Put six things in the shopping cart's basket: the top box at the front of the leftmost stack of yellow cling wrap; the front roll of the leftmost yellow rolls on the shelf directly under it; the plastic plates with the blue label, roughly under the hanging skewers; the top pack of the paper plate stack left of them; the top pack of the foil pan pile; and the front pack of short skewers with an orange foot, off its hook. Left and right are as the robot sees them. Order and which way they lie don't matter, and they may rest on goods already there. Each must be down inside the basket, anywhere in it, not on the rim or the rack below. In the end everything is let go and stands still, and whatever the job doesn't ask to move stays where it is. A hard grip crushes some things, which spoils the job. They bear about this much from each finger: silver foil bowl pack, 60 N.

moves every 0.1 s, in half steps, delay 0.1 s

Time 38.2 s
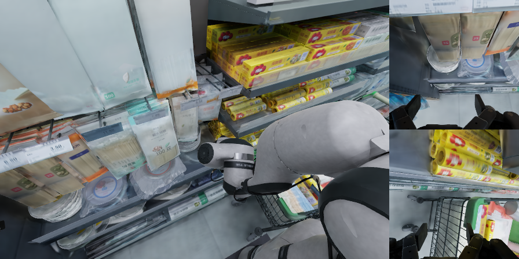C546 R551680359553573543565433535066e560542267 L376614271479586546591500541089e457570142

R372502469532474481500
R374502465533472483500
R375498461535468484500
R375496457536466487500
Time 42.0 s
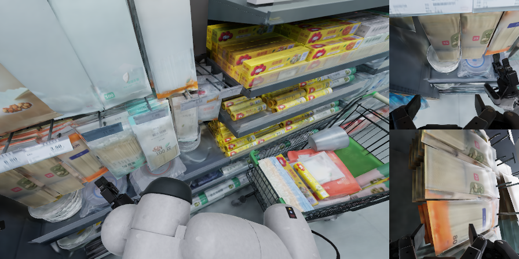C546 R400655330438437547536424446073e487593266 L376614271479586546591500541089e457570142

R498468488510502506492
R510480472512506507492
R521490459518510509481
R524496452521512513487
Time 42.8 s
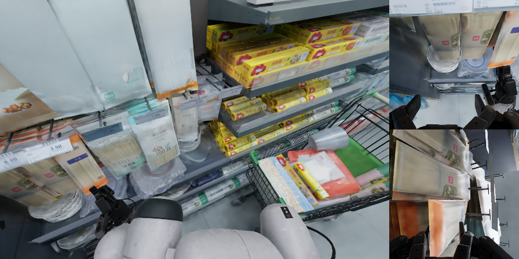C546 R406649314453420536536445425034e484602259 L376614271479586546591500541089e457570142

R508498482509504504465
R502498496502500501474
R497498503500500500484
R497498501500500500488
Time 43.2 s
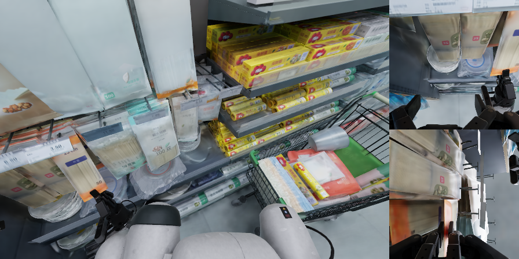C546 R407649312455417534536448422012e483604257 L376614271479586546591500541089e457570142

R507498483500500500488
R514496467500500500488
R523492449
R527490446
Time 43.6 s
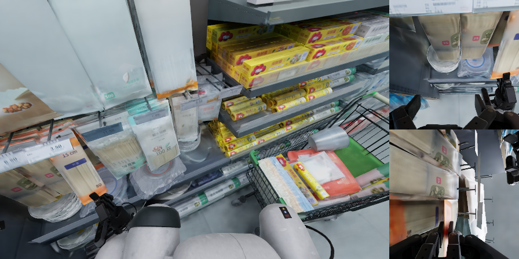C546 R410648306455417534536448422012e484602255 L376614271479586546591500541089e457570142

R527484451
R525478454
R521484459
R519492460e507488473
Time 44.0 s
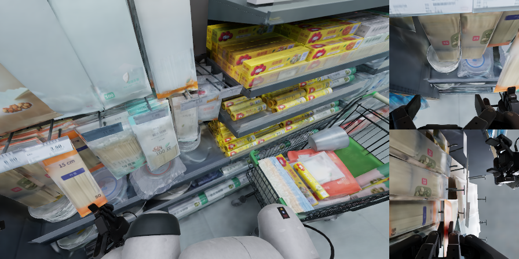C546 R415645296455417534536448422012e485599250 L376614271479586546591500541089e457570142

R512502477e501500481
R505500493
R500498506
R500500506
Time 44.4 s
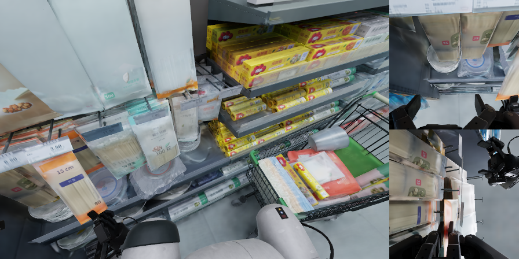C546 R416645294455417534536448422012e486597248 L376614271479586546591500541089e457570142

R496500498
hold
hold
hold
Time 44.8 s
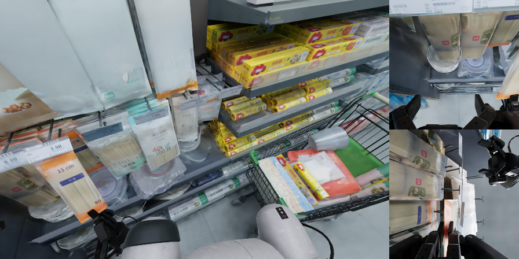C546 R416645293455417534536448422012e486599248 L376614271479586546591500541089e457570142

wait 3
R505520498
R510542496
R530558486
R544556477
R563534478494510498490
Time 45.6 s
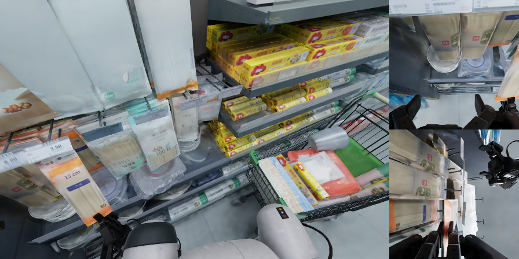C546 R421655291454418534536448422012e484603248 L376614271479586546591500541089e457570142

R573516485492520492490
R593492495487534484490
R603482502483542478490
R617478505479546476490
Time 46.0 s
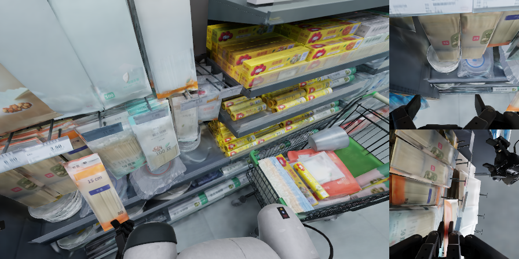C546 R438657290456426550512440421012e486599248 L376614271479586546591500541089e457570142

R620478504479548476490
R629484512481550483490
R635486519483550489490
R638490533488548497490
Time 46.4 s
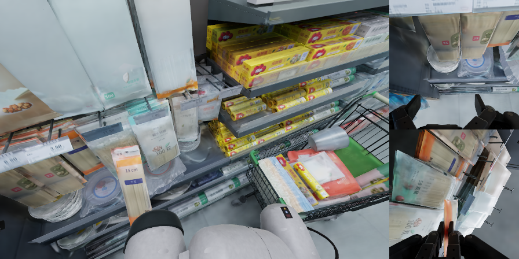C546 R463654292469439573475431432012e490586251 L376614271479586546591500541089e457570142

R637494541490542502490e511476515
R632498552495538511490e506488518
R629500554498534516490
R626502561502532520490
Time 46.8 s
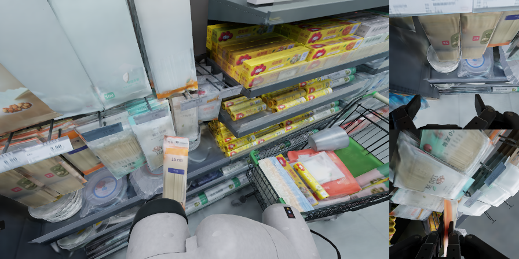C546 R490653302495442581462426445012e492583256 L376614271479586546591500541089e457570142

R626504567503532523490
R626506567505530524490
R624508562503530525490
R622508561501528524490
